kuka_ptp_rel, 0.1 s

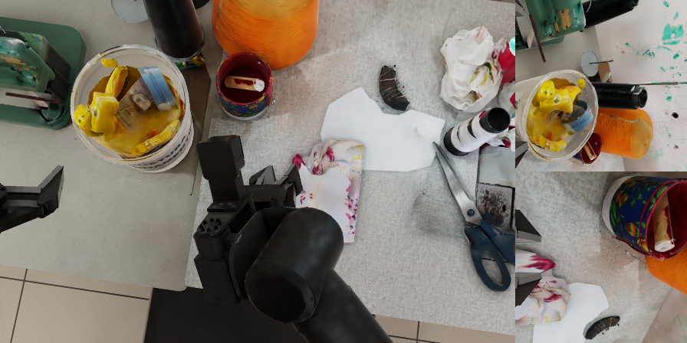R joints 1 0 49 -110 -43 63 -88, 297 16 40, 63 -27 -73, 10 -90 43, 31. L joints 52 9 41 -160 21 48 -32, 263 319 206, 80 -23 -56, -29 -96 -1, 107. Camera 165 32 814, 17 3 -99, 15 -99 0

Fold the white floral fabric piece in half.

R: PTP_REL {A1 0.05, A2 -0.01, A3 0.00, A4 -0.08, A5 0.00, A6 0.01, A7 0.02}
R: GRIP(31.6)
